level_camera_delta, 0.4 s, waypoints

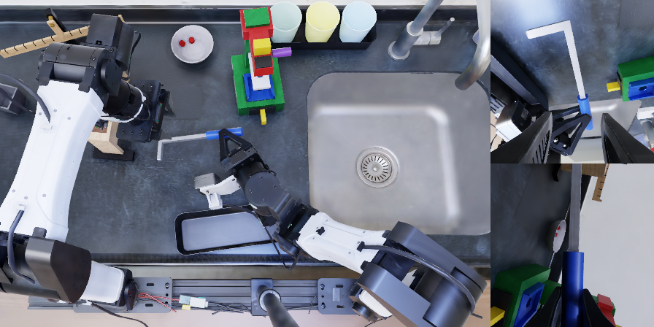R -38 756 243, -47 24 85, -27 -96 12, 16. L -141 695 245, 39 92 0, 17 -7 98, 40. Camera 885, 0 97 24, 100 0 0

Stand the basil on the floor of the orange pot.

R480545503453503508484 L463486501523535519506
